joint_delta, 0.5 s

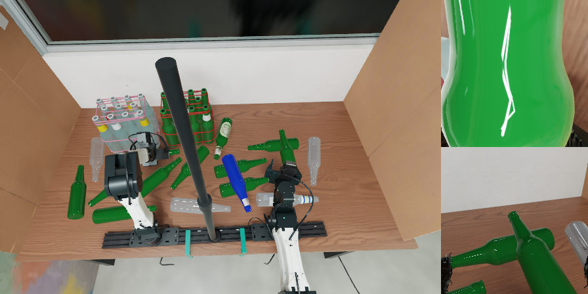R joints -1 2 0 -2 14 1, 235 -299 190, 96 -28 -5, -28 -96 1, 92. L joints 6 104 52 -6 -6 92, 403 319 38, 51 17 -84, -85 -7 -52, 64. Camera -200 -23 1008, 55 -1 -84, -4 -100 -1

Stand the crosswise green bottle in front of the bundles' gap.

L499372498421518466459
